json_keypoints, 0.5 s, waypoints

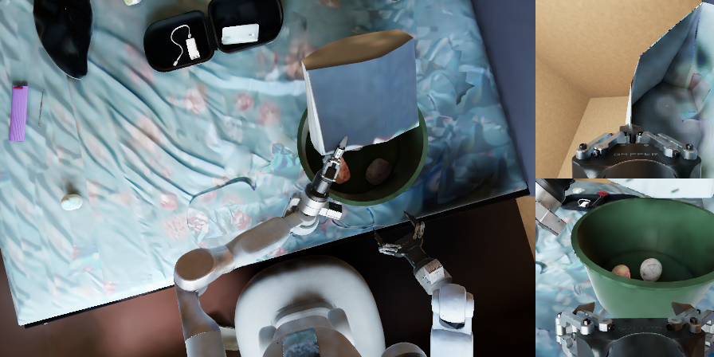R 290 -335 204, 76 21 -61, 26 -97 0, 103. L 540 -244 410, 61 -53 58, 53 -27 -80, 4. Camera 445 -63 1488, 5 3 -100, -27 -96 -5
{"right": {"points": [198.4, -359.5, 277.1, 274.0, -275.1, 203.9, 305.8, -394.3, 203.3]}, "left": {"points": [466.8, -180.5, 339.7, 546.8, -247.6, 400.1, 534.1, -241.2, 419.2]}}

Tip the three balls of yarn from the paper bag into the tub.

{"left": {"points": [537.8, -167.9, 420.6, 637.4, -235.4, 425.3, 637.3, -231.2, 444.8]}}
